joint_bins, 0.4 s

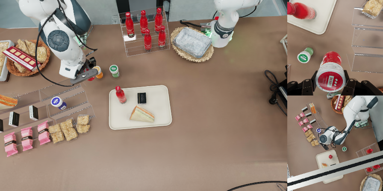R joints 9 -6 21 -128 5 108 2, 372 225 260, -24 -9 -97, 43 -90 -2, 55. Camera 859 542 1054, -38 -3 -92, 4 100 -5

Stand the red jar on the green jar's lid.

137 124 138 117 135 136 141 43
